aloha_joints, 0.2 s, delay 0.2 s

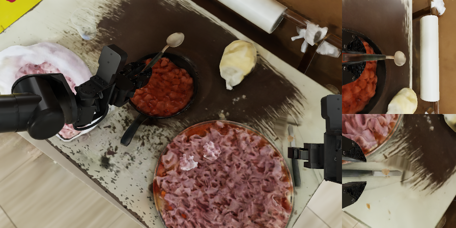R joints -81 -24 80 -62 -97 68 -20, 585 -104 65, 27 17 -95, 50 -86 -1, 34. L joints 80 106 49 -108 94 -4 26, 561 356 100, 82 -7 -56, -10 -99 -2, 13. Camera 212 60 913, 32 19 -93, 52 -86 0
[1.401, 1.850, 0.850, -1.881, 1.644, -0.070, 0.455, 0.12, -1.421, -0.413, 1.398, -1.086, -1.691, 1.184, -0.350, 0.33]

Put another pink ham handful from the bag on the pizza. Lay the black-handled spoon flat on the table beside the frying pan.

[1.483, 1.904, 0.835, -1.480, 1.733, -0.112, 0.111, 0.00, -1.423, -0.408, 1.409, -1.076, -1.678, 1.182, -0.333, 0.32]
